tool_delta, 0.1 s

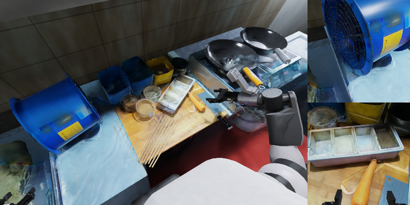R 312 586 475, -56 60 56, 70 -2 72, 70. L -449 562 30, -10 61 79, 99 -3 15, 70. Camera 746, 0 81 59, 100 0 0

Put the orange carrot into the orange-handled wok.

R471504541488500512500
